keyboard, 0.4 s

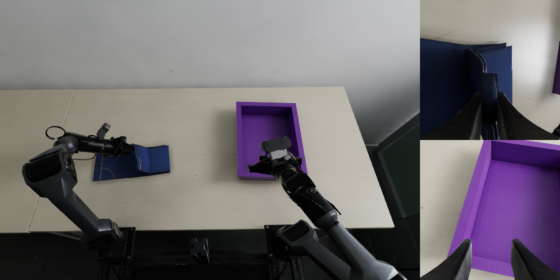R 187 731 342, -11 71 69, 99 0 16, 35. L -329 877 445, 70 68 22, 69 -72 8, 12. Camera 968, 0 87 49, 100 1 0

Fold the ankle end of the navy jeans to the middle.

L> a2 f2 z24
